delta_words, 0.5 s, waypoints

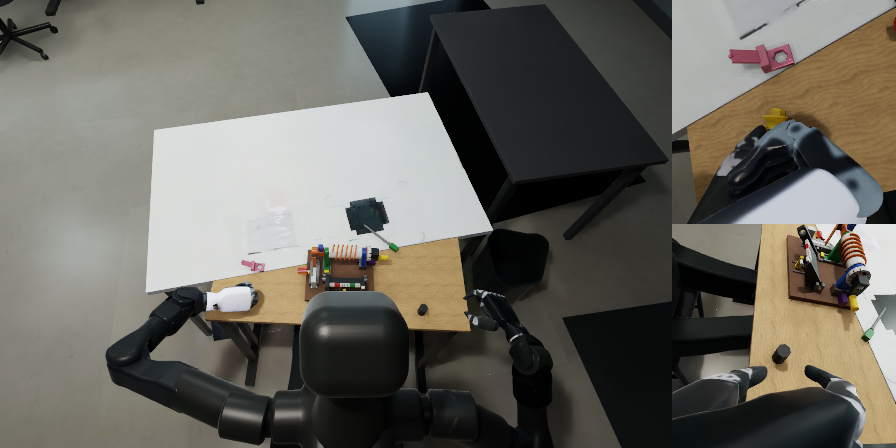R 372 1076 390, -70 68 23, 4 -29 96, 32, tips -22 104 165, -24 156 181, -27 98 112, -47 103 114, -64 103 107. L -288 1225 495, 3 85 53, 95 14 -29, 40, tips 48 105 159, 50 168 163, 42 111 103, 62 113 95, 77 117 89. Camera 1272, 0 85 52, 100 0 0

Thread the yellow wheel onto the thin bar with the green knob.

R tipaway 0 open 4t500501499i500499500m500500500 L left 8 down 11 away 4 cw 1 open 7t500500500i500499500
